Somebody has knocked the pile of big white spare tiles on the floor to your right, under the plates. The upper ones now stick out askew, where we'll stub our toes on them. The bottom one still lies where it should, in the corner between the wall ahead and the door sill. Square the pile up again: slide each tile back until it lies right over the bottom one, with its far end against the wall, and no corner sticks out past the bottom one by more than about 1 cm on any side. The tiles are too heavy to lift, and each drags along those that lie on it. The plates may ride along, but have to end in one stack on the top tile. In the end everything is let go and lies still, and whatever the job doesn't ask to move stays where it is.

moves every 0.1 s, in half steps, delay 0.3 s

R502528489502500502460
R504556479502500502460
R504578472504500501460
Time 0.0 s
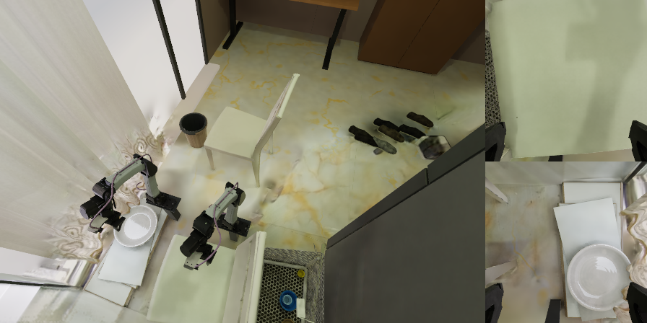C558 R332798335482589458406496533080 L446797295489588454405504531090

R503552475500500502460
R500544469495500505460
R498550464495502507479
R502572463499500506500
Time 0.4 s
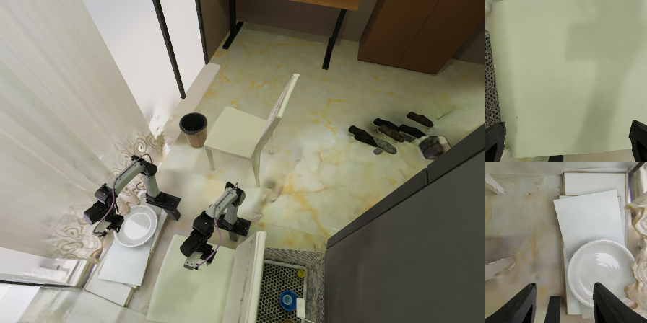C558 R333810333484592463405496532021 L446797295489588454405504531090

R500550469
R497552466499502504500
R496558462
R502578461501500504500
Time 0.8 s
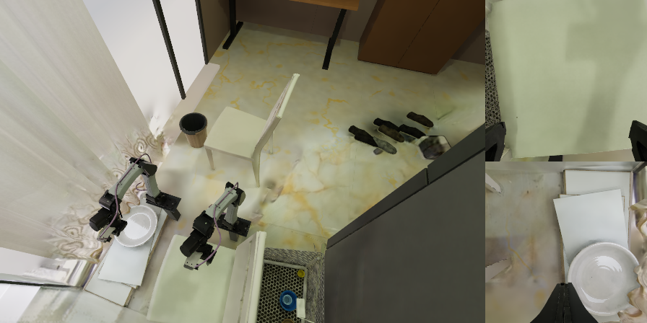C558 R334820329483592464405494531000 L446797295489588454405504531090

R502560469
R499556467499502504500
R498556462497502505500
R502576461501502504500
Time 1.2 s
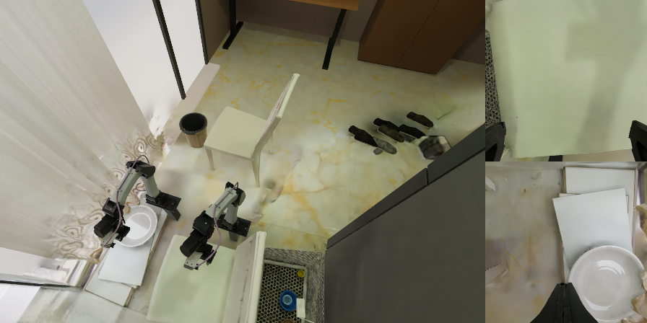C558 R335831325482592466405492530000 L446797295489588454405504531090

R502562471
R502558469501502504500
R499558465
R502576461501500504500
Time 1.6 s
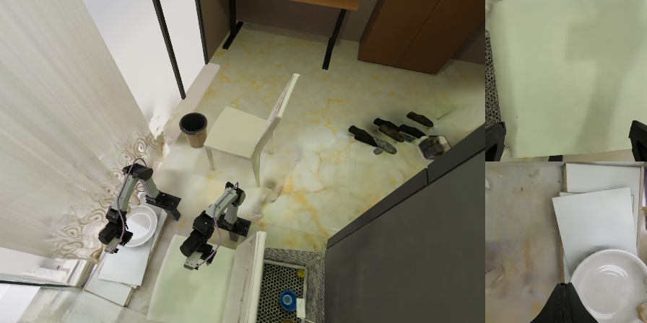C558 R335842321481593468405491530000 L446797295489588454405504531090

R502564473
R502560469501500504500
R503560467499500504500
R504578462501500506500
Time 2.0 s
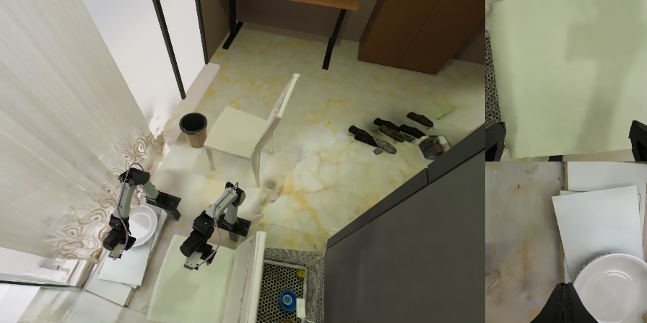C558 R336852317480593470405490529000 L446797295489588454405504531090

R505564474
R503564475
R502562469499502504500
R503578465503500503500
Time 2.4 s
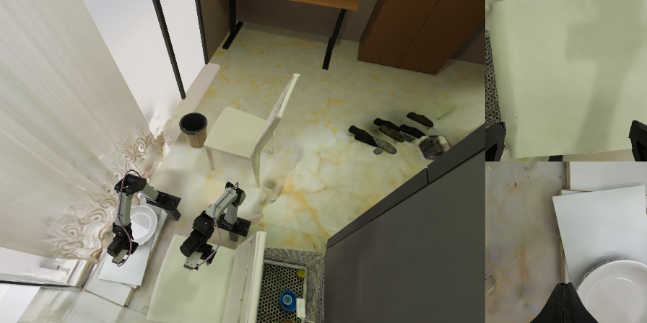C558 R336863313479594472405488528000 L446797295489588454405504531090

R505564476
R502560471
R499554459497502505500
R502570453499500506500
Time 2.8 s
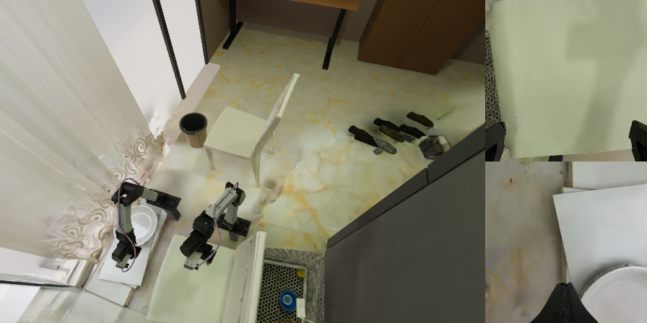C558 R337875311479594475405486528000 L446797295489588454405504531090

R502554463
R503554465
R500556461499502504500
R501574455
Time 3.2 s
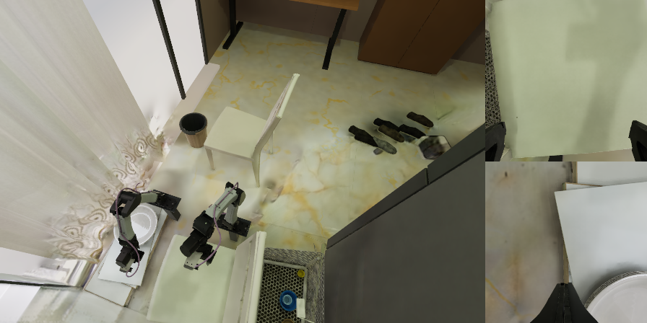C558 R338886306478595476405485527000 L446797295489588454405504531090

R503560469503500503500
R504560472
R503562467501500506500
R503576458503500505500
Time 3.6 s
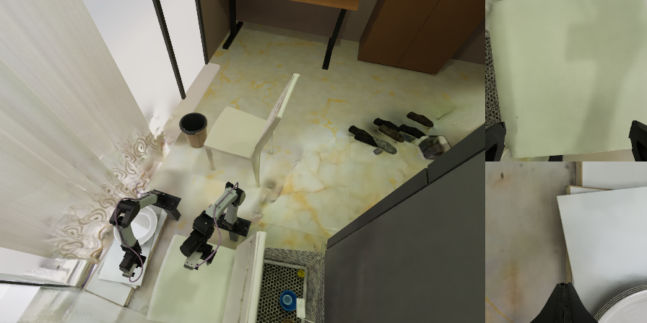C558 R338897302477595477405483527000 L446797295489588454405504531090

R507564474
R506564480505500503500
R505566476505502503500
R503582467505502505500
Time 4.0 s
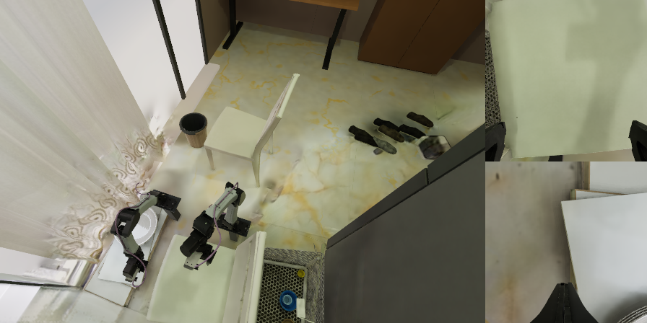C558 R338906297476594478405482526000 L446797295489588454405504531090

R506566480505500503500
R506568489507500503500
R503570485507500505500
R500584473507500505500
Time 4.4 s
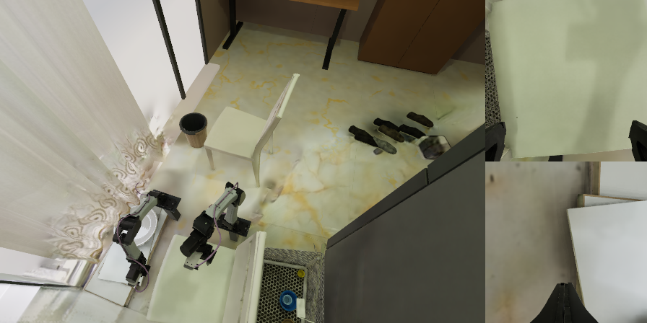C558 R339917292475594479405480526000 L446797295489588454405504531090

R500594482511500504500
R498598492513502505500
R496584501513502505500
R495582505513502505500
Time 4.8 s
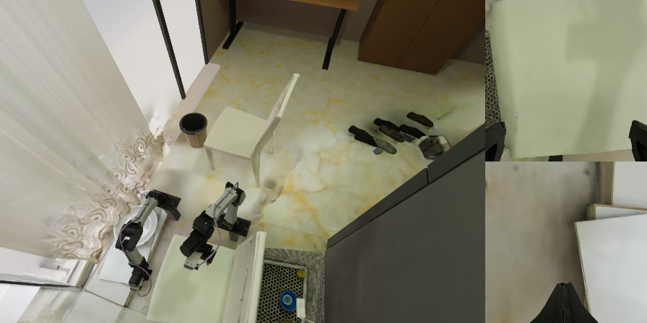C558 R338928286473594478406479525000 L446797295489588454405504531090

R495576505515502505500
R495572503513502503500
R497556513513502503500
R497548523515502503500
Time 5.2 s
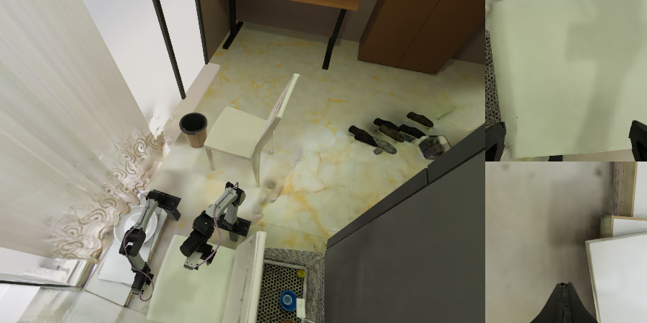C558 R337940282471594481406477526000 L446797295489588454405504531090

R495544524515502503500
R492544520513502503500
R493542524513500501500
R492536530513500501500
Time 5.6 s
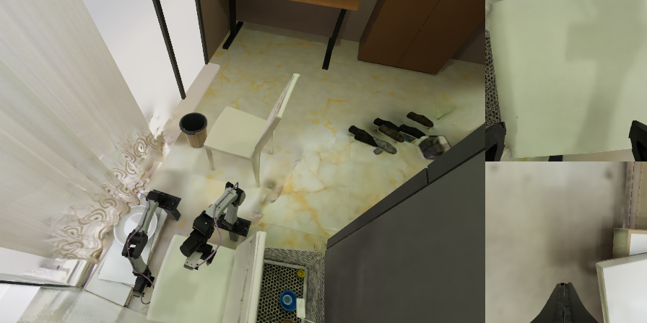C558 R335947280470594482407475526000 L446797295489588454405504531090

R490532531513500501500
R488530529511500502500
R484530528511500502500
R485528528511500502500
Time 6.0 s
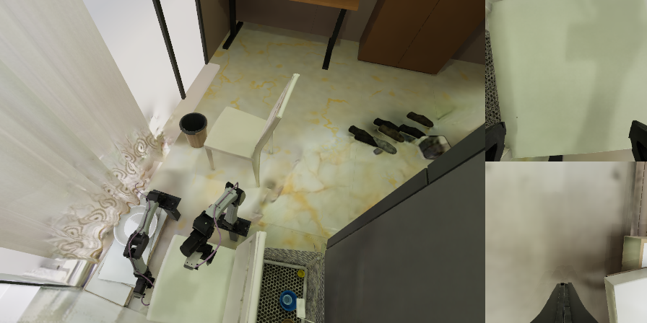C558 R335950280470594482407475526000 L446797295489588454405504531090

R491524526511498502500
R495520526510498500500
R499516525508498500500
R499516525508498500500
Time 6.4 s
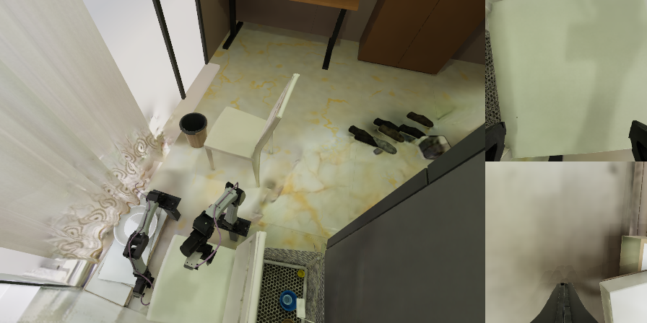C558 R333952280469594483407474526000 L446797295489588454405504531090

R499518525510498500500
R500518527510500500500
R500514520508500500500
R499506513
